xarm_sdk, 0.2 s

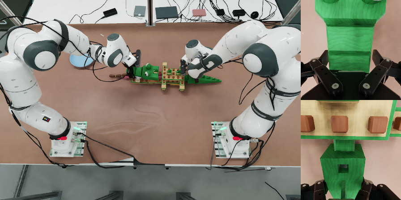R 388 -338 41, -4 -27 -96, 100 -6 -2, 59. L 418 110 69, -1 -24 -97, -100 5 0, 88. Camera -268 -27 1087, 42 2 -91, 0 -100 -2
right.set_servo_cartesian([388.3, -338.4, 40.5, -178.9, 15.7, 86.6])
right.set_gripper_position(570)
left.set_servo_cartesian([418.5, 109.7, 69.5, 179.8, -13.9, -92.7])
left.set_gripper_position(844)

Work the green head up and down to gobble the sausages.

right.set_servo_cartesian([398.9, -310.1, 35.5, -179.9, 15.0, 87.1])
right.set_gripper_position(181)
left.set_servo_cartesian([418.5, 109.7, 69.5, 179.8, -13.8, -92.7])
left.set_gripper_position(850)
